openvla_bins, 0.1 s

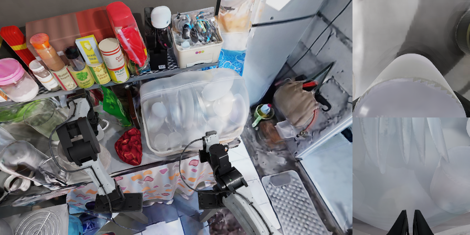R 128 110 925, -22 -49 84, 97 -23 12, 8. L -418 63 1037, -16 54 83, -17 -84 52, 72. Camera 980, -1 -52 -85

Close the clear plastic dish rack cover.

130 131 120 128 129 130 19 128 128 128 128 128 128 226
